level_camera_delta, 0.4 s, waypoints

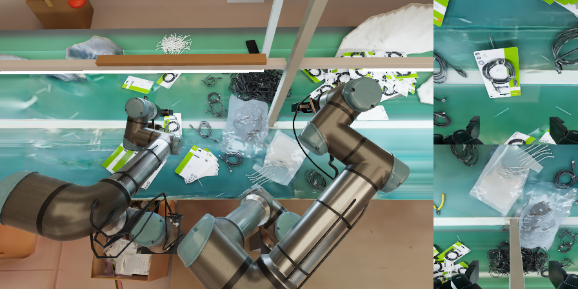R 315 654 471, 0 87 49, -100 0 1, 87. L -292 899 633, 0 86 52, -100 0 1, 88. Camera 1089, -1 89 46, 100 1 0

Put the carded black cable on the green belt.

R500500500500500500501 L493593496501500501500
